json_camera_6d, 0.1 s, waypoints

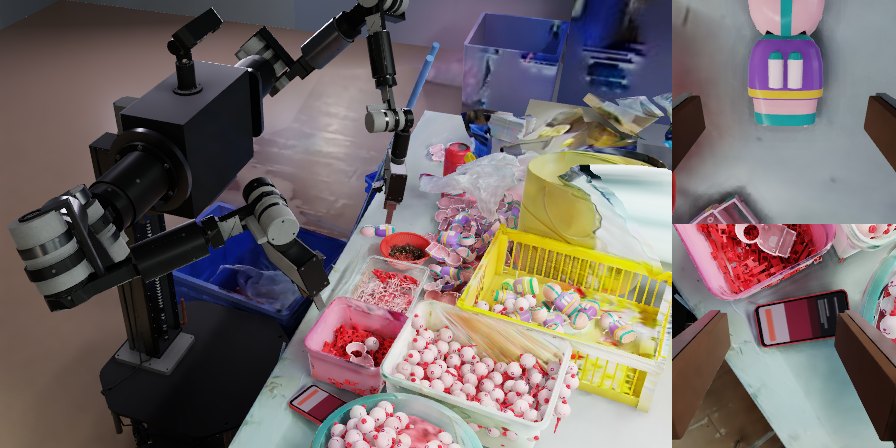R -46 142 1491, 27 66 70, 60 45 -66, 44. L 145 -33 2177, -12 82 55, -1 -56 83, 67. Camera 1271, 0 -83 -56
{"right": {"position": [-0.046, 0.142, 1.491], "rotation": [0.749, -0.605, 0.272, 0.603, 0.451, -0.657], "gripper": 0.044}, "left": {"position": [0.145, -0.033, 2.177], "rotation": [-0.992, -0.093, -0.079, -0.014, -0.560, 0.828], "gripper": 0.067}}

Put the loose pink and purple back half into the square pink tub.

{"right": {"position": [-0.046, 0.142, 1.491], "rotation": [0.751, -0.602, 0.272, 0.602, 0.454, -0.657], "gripper": 0.043}, "left": {"position": [0.143, -0.013, 2.191], "rotation": [-0.991, -0.108, -0.080, -0.006, -0.560, 0.828], "gripper": 0.061}}
